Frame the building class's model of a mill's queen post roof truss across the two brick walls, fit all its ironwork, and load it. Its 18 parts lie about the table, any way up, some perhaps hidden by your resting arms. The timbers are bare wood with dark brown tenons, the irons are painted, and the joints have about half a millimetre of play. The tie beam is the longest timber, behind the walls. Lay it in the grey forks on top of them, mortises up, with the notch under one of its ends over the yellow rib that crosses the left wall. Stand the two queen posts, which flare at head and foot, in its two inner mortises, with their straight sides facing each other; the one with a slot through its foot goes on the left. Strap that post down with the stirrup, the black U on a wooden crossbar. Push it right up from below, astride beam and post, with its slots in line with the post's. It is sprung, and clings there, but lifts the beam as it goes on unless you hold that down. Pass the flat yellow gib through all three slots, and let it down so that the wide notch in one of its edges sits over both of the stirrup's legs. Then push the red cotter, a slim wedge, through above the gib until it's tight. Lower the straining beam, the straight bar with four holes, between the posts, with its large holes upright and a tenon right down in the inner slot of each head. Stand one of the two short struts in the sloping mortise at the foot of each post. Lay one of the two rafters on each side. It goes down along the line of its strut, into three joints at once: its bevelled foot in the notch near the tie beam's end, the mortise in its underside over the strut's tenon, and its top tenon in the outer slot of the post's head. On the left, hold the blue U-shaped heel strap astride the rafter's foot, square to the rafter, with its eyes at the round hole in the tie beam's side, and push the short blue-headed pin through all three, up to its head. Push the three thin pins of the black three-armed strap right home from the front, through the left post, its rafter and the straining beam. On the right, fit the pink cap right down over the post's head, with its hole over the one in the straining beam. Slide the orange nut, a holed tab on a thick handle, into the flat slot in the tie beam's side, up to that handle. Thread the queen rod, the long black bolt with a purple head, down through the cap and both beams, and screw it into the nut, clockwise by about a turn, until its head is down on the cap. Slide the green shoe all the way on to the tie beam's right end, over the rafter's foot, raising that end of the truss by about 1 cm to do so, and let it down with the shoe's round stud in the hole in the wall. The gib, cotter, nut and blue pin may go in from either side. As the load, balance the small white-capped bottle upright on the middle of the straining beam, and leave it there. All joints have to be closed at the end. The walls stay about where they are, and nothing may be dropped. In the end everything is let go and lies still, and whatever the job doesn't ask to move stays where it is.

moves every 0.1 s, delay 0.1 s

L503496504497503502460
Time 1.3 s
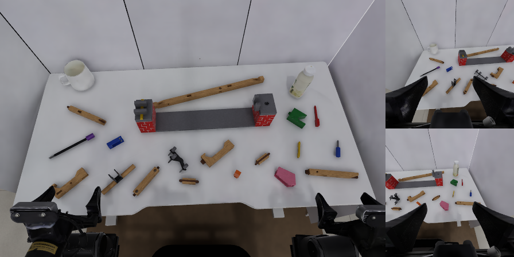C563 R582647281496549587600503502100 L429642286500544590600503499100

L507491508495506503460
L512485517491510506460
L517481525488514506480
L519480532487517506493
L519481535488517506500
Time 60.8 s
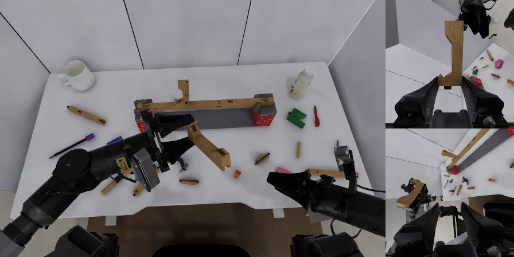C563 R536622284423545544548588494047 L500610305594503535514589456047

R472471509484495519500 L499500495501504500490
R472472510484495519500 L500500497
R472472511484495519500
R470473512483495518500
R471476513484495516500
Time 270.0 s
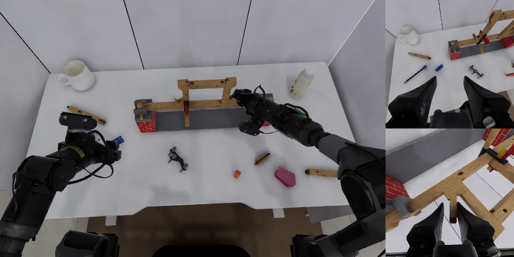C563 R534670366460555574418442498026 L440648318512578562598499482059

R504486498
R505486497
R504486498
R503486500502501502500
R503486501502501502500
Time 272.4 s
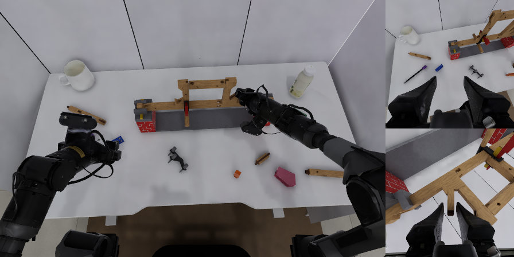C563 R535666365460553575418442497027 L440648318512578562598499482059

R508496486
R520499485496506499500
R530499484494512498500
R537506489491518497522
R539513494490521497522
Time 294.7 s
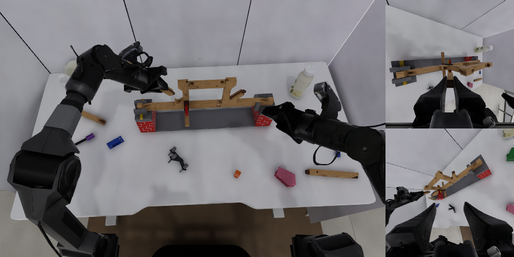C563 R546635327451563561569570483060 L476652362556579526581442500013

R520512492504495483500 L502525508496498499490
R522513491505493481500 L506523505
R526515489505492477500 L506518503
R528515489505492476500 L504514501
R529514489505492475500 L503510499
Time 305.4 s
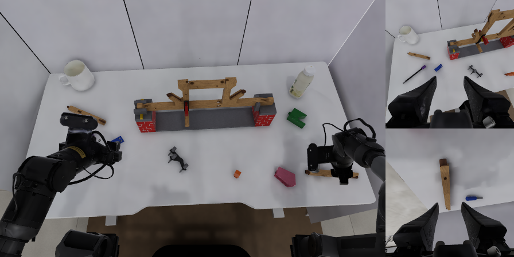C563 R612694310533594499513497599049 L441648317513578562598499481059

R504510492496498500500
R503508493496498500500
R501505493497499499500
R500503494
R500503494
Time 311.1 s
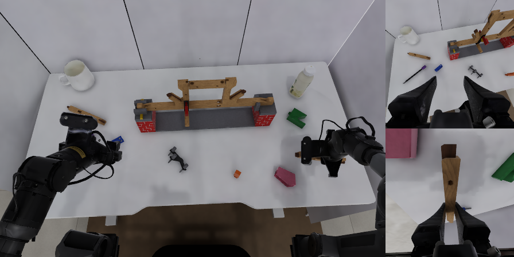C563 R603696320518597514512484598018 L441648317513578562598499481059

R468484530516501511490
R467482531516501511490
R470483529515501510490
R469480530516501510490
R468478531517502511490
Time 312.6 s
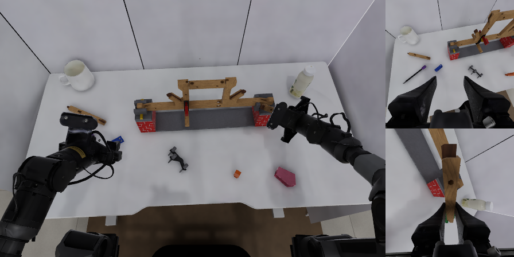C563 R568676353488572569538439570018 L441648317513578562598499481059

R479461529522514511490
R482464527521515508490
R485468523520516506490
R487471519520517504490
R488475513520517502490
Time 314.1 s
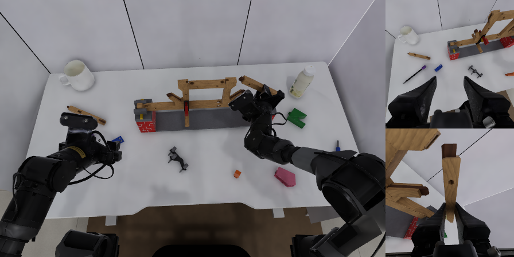C563 R551662367519524595559420508018 L441648317513578562598499481059

R498495499503502502490
R499494500503502502490
R500493500502502502490
R500493500502502502490
R500494500502501501490
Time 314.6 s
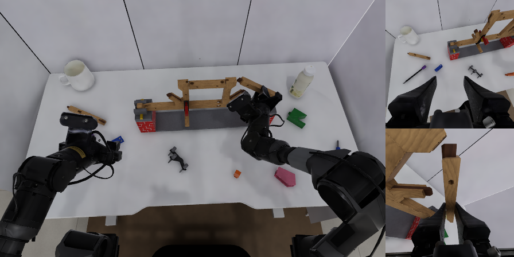C563 R550662367520523595559420506018 L441648317513578562598499481059

R500494500
R500494500
R500495500
R500496500
R500497500
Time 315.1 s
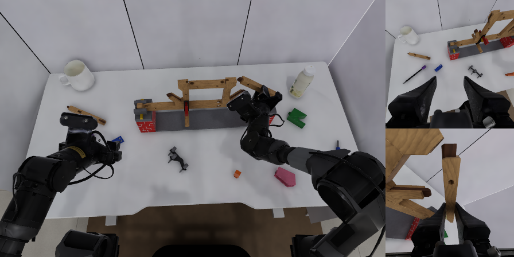C563 R550661367521522595560420505018 L441648317513578562598499481059

R500498500
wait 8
R498502500
R496505500
R494507500
R494510500499501500490
R495511500
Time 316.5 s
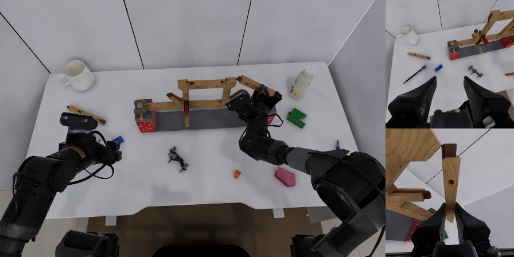C563 R549661367521520596561421503018 L441648317513578562598499481059

R494513500
R493514499
R493514499497499498490
R493512499498498498490
R495509500
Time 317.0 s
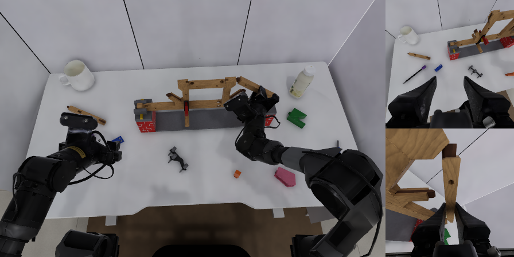C563 R548663367523520595561421502018 L441648317513578562598499481059

R496506500
R497505500
R497505500
R498504501
R499503501
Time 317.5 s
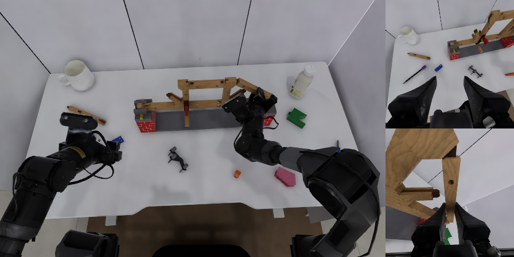C563 R547664366522521595561421503018 L441648317513578562598499481059

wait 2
R500501500
hold
R499503500
R498503500
R498503499
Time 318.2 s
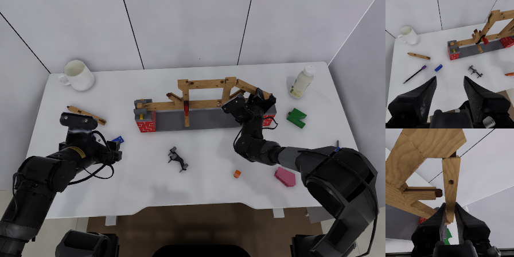C563 R547665367522521595560420504018 L441648317513578562598499482059

R497503499
R497504499
R497503499
R497504500
R496505500
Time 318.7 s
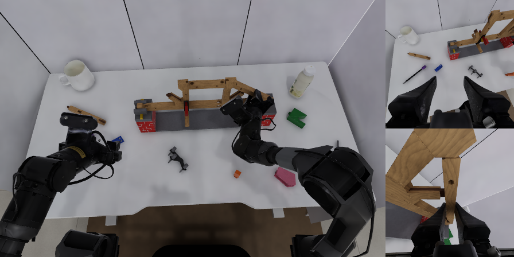C563 R545667366521521595560420505018 L441648317513578562598499482059

R496504500
R497504500499501501490
R497504499498500501490
R498504499
R498504499
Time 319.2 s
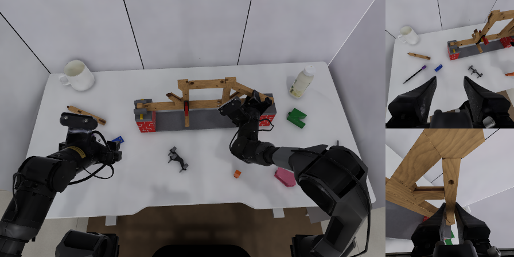C563 R544668367521521595560420504018 L441648317512578562598499482059

R498504499
R498504499
R498503499
R498503499
R499503499
R499503499
R499502499
R499502499
R499502499
R499502499
R499502500
R499502500
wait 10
R501498500500500500514 L498500504499502503488
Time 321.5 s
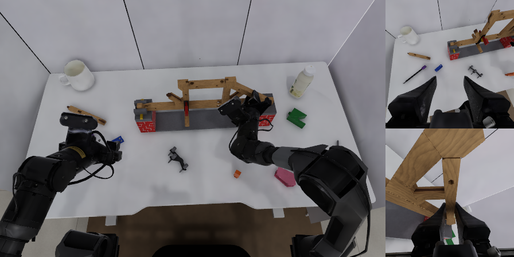C563 R544668367521522595561421505018 L441648317512578562598499482059

R502496501501501501513 L496501508498505507488
R502496501501501501510 L493501514497510512494
R505494501502502501500 L491503519496514517500
R503492494503502501500 L490505521495516519500
R501491486503502501500 L489506521494517519500
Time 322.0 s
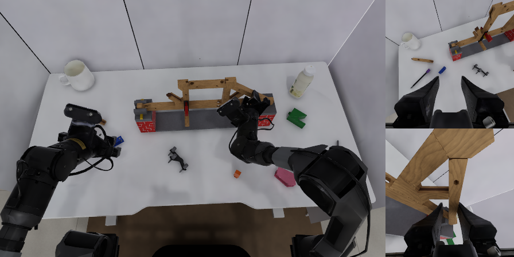C563 R543669366520524595560420507030 L439648322509579560595511472048

R500490480502502501500 L489508521494517518500
R499489478502502501500 L489509521493517518500
R497483479501499508500 L488510521493517518500
R496476481500496514500 L488510521493517518500
R499469490500494520530 L487512520492518517500
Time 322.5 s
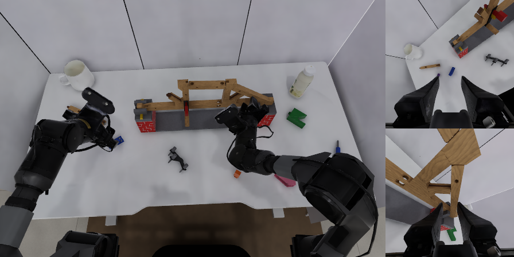C563 R540668358517527595562422511031 L436652332502585553581530449048

R504465498501494523530 L487513520491518517500
R507464503500493524516 L487514520491518516500
R510462504500493523500 L486515520490518516500
R513459501499491522500 L486516519490518516500
R515457498499490521500 L486517519490518515500
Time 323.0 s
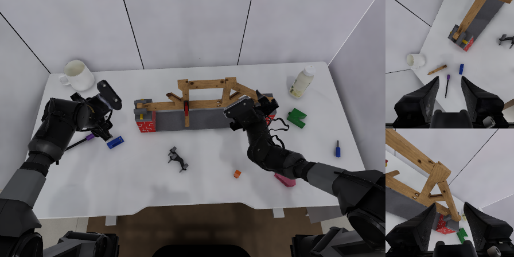C563 R538658356497534594578442523060 L432658340495589546560539430048

R519456491498490519500 L485518518489518515500
R522457485496490518500 L485518517489518514500
R519468488498494512500 L489513510492513510500
R521475482496496510500 L489513509492512509500
R524477475493497509500 L488515511491513509500
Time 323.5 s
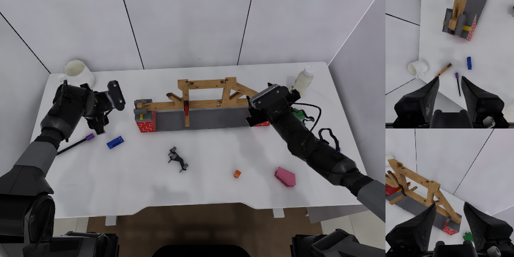C563 R542643351471538588584467542060 L427665347488592537532539414048

R523479477494498507500 L489514510492512508500
R521484476493500506500 L489516509491512509500
R519490483494503503500 L492510505493508506500
R524493478492505503500 L491512506493509506500
R525492478492505504500 L490512506493509506500
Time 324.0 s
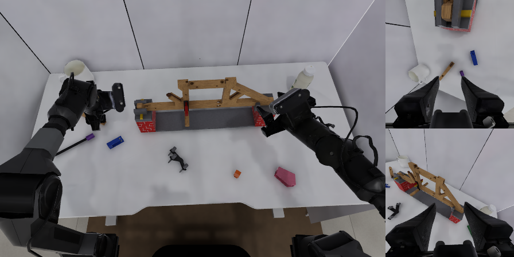C563 R547640340462547579583479552060 L423671352484593532514534407048

R528494473490508504500 L488517508491512508500
R529498470487510504500 L486520510490514509500
R527498476489511504500 L488518509491513508500
R529500478490514503500 L487521509490514508500
R531500477489517503500 L485524511489516509500
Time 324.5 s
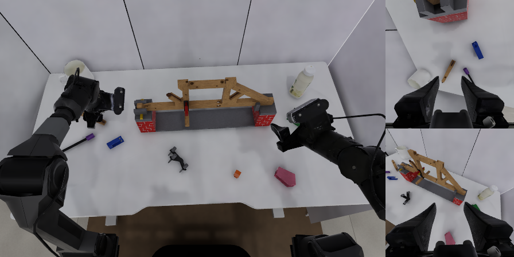C563 R555643327465562570587492550060 L419678355480594526495526403048

R535501476489521502500 L482529512487518510500
R534502479490521502500 L481530511487518509500
R526497488495517502500 L486522508490514507500
R521495493498515502500 L488518506492511505500
R518493496500513501500 L490516505494509504500
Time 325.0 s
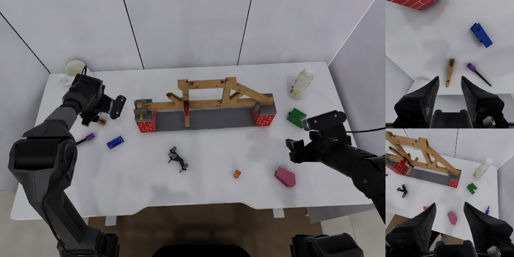C563 R565647317479575562595501532060 L413689359474595517472510404048

R518492498501513501500 L491515505494509504500
R515491499502511502500 L492513504495508503500
R512490501504509502500 L493511504496506503500
R510489502505508502500 L494510503497504502500
R509489503505508501500 L495509503497504502500
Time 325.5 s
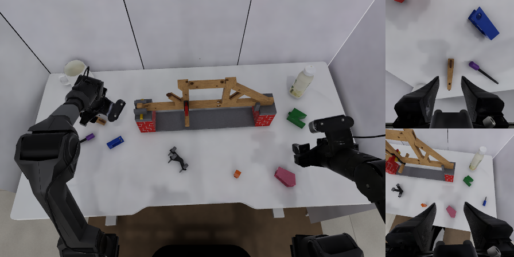C563 R569648313485579560597502522060 L410694360473595514464504407048

R509490503504508501500 L495509502498504502500
R509491503504507501500 L495509502498503501500
R507490504505506502500 L495508502498503501500
R505489505506505502500 L497506500498502501500
R504489506506504502500 L498503500
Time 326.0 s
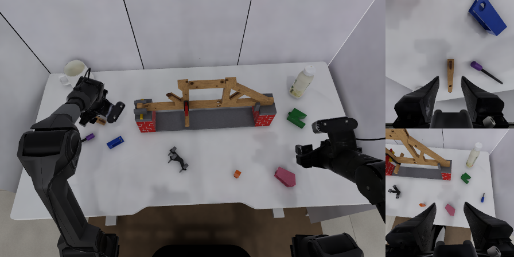C563 R571649312489580559599502516060 L409698361472595513460501408048

R504489506506503501500
R504489506506503501500
R504489506506503501500
R503490506505503501500
R503492505504502501500
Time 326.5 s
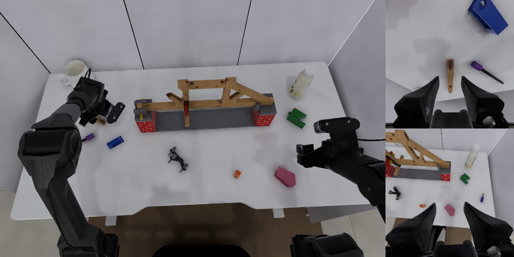C563 R571647313489579561599502515060 L408698361471595513460501409048

R502495504503501501500
R501498502
hold
hold
hold
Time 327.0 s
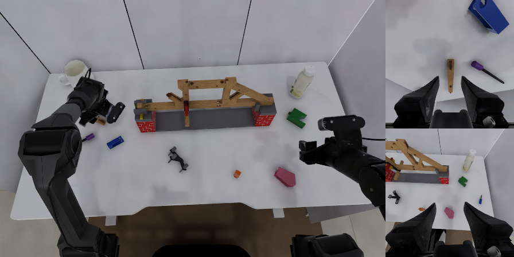C563 R573646314490576564599502513060 L408698361471595513459500409048

hold
hold
hold
hold
hold
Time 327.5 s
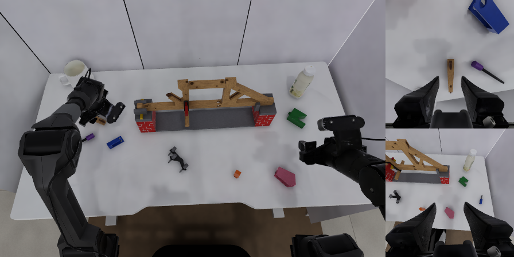C563 R572646314490576564599502513060 L408698362471595513459500409048

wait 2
L503494499
L506489498
L507492497
L506495496
L504499497
L503503497499500500500
L502505498
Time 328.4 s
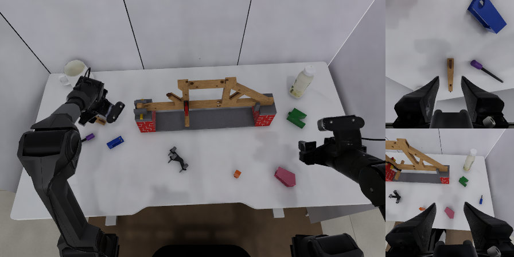C563 R572646314490577563599502513060 L408697361471595513459500409048

L502504498
L502504498
L502503497
L503503497
L503503497
L503503497
L502503498
L502502499
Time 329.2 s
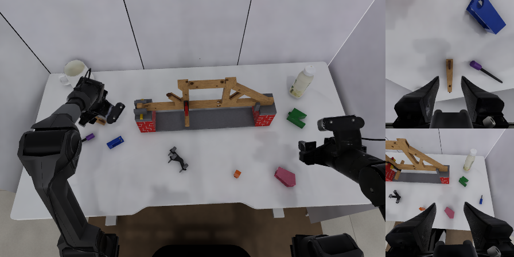C563 R572646314490577563599502513060 L408698361471595513460500409048

L502501499
hold
hold
hold
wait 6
L501507502500500500486
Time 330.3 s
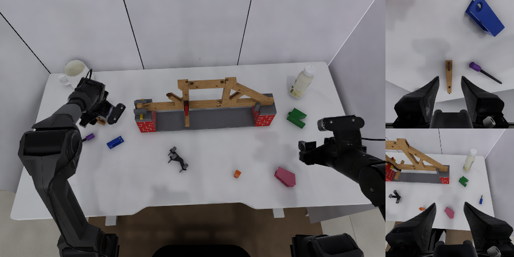C563 R572646314490577563599502513060 L409699360471595512460499409048

L501514503500500500486
L501517504500501499493
L499516503
L497514502
L497510501
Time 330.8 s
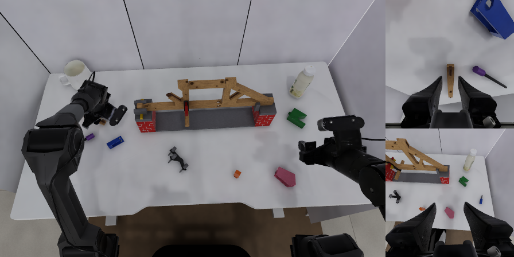C563 R572646314490577563599502513060 L409703361471595512459499409034

L496509501
L496509501
L495510501
L494509501
L494508501
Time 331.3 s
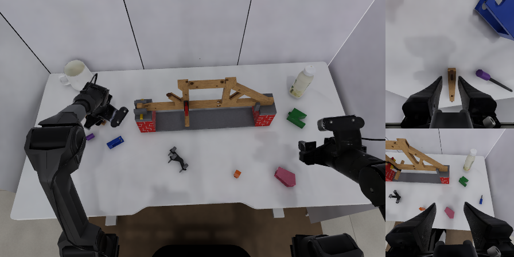C563 R572646314490577563599502513060 L409706362472595513458499409034

L494506501
L495503500
L495502501
L495501501
L496501501
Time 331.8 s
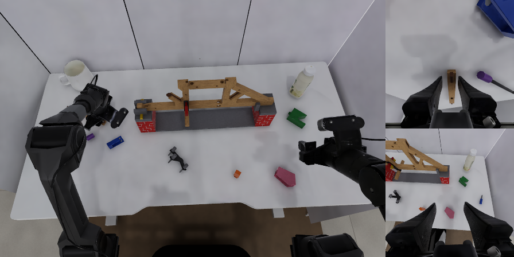C563 R572646314490577563599502513060 L409708362472595512458499409034

L497501501
L498500501
hold
hold
hold
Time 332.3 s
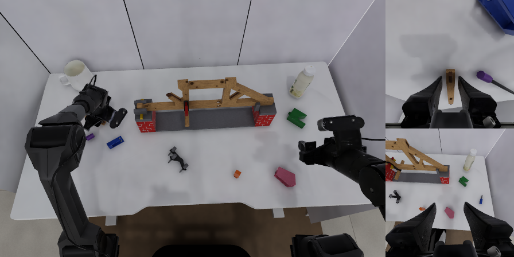C563 R572646314490577563599502513060 L408708362472595512458499409034

L500499501501499500466
L500500500501499501466
L500500500500500500481
L501500500500500500483
L501500499500501500483
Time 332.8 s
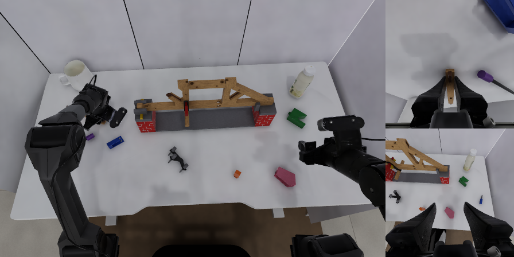C563 R572646314490577563599502513060 L407708362471595513459500409017

L501500499500500500483
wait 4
L500494498
L500488497
L503474495500499499490
L507462494501498498490
L509456491500497497490
L515460485500496495490
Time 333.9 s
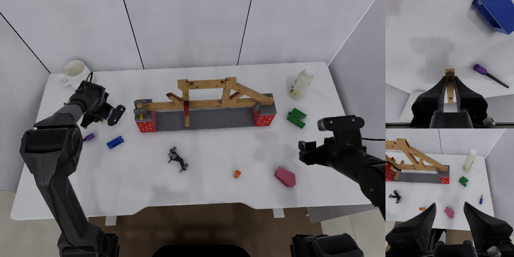C563 R572646314490577563599502513060 L408701361472595514460501408017

L522464480501495493490
L527468477502494492490
L532475476501492489490
L537479477502490487490
L538482479502490487490
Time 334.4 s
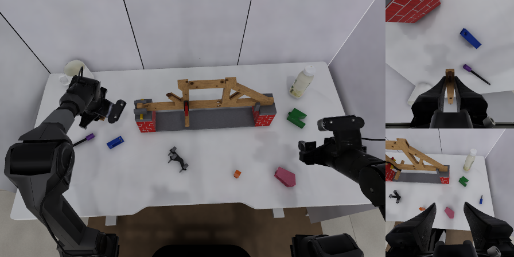C563 R572646314490577563599502513060 L416687354480597515466508406017

L541484482502489486490
L543485485502489485490
L539486488501490486490
L540486488501490485490
L542486488500489484490
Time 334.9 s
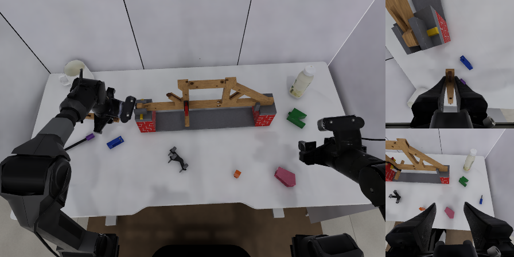C563 R572646314490577563599502513060 L432681349495598518481516403017

L540487489500490485490
L541486490499490485490
L543484489499490484490
L540484490499491485490
L541483489498491484490
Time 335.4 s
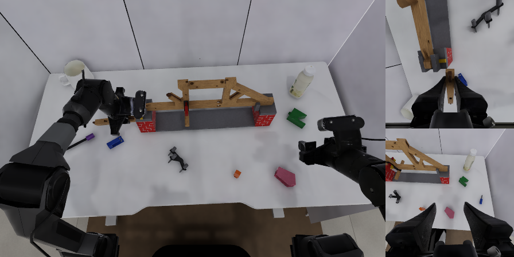C563 R572646314490577563599502513060 L448675346512598519497519402017

L542482488497491483490
L540483489497491484490
L542481488496492484490
L543480488496492483490
L540480489496493484490
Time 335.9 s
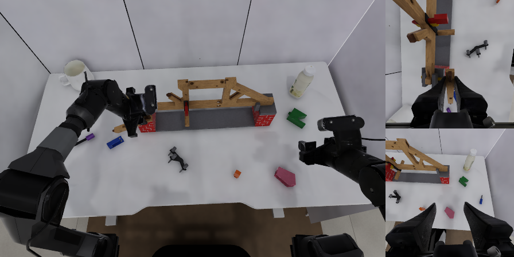C563 R572646314490577563599502513060 L463670342528594518511516402017

L541477489495493483490
L542476489494493483490
L538477490495494484490
L540476490494494483490
L542474490493494482490
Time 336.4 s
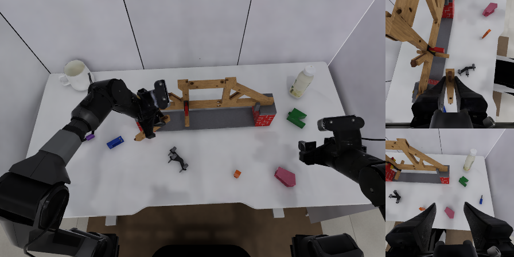C563 R572646314490577563599502513060 L478663339545588516523506403017

L537476491493495484490
L538476492492495483490
L541476494491495482490
L534480495492496485490
L533483499491496485490
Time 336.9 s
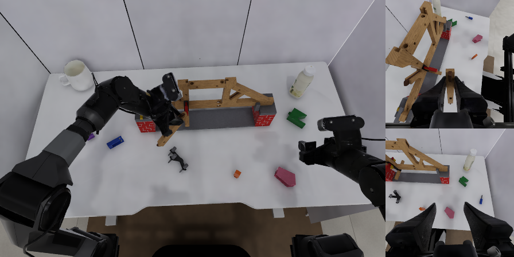C563 R572646314490577563599502513060 L492655336561578513530492405017

L533485502490497485490
L530488505491497486490
L527490506492497487490
R488499505501497503484 L518492503495499491490
R477498509503494505484 L511493501497499494490
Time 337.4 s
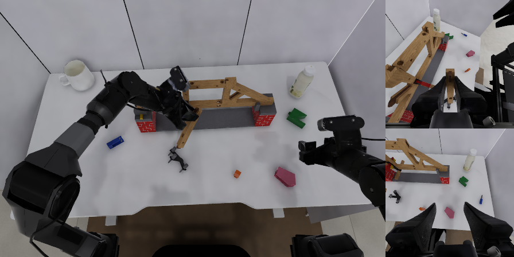C563 R572646314490577563599502513060 L501652338571570509533478408017

R465496513505491509492 L507493500499500497490
R458494515506490511500 L506494499
R459496514505490511500 L506494499
R458495513504490511500 L505495499
R456495512505490511500 L504495500
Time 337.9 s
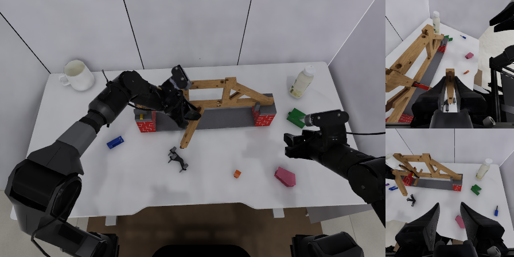C563 R559643318473568568596513525045 L503651338573567508532476409017

R455494511505490512500 L503497500
R455493510505491512500 L502499499
R454493508504492513500 L501500498
R454493507504492513500
R454493507504494513500
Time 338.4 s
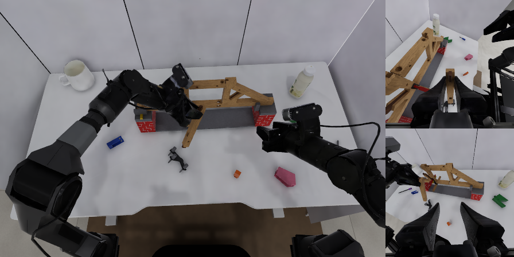C563 R541640323453558567588527538045 L504650339574566508532475409017

R454494506504495513500
R454495505503496514500
R454498504502498514500
R453501502502500514500
R455502502502501513500
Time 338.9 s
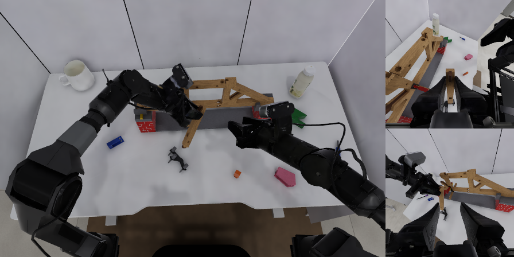C563 R522638325439544566579541546045 L504650338574566508532475409017

R457509500500505511500
R459515499499508510500
R466519498499509506500
R474527496499512502500
R479532493500513498500
